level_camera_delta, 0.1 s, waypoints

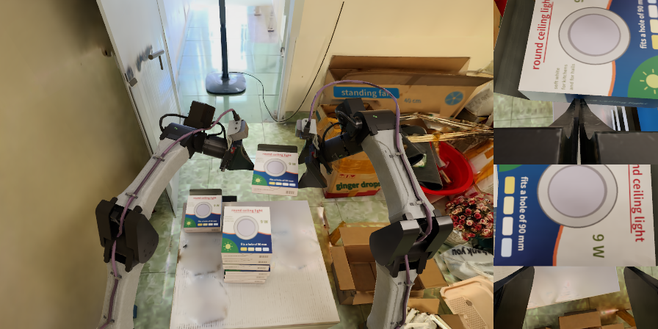R 159 559 465, -79 60 8, 13 4 99, 86. L 22 567 492, 95 30 -7, -7 -1 -100, 0. Camera 835, 1 75 66, 100 -2 0

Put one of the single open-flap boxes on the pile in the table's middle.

R484472489503501501501 L488476475503505496500
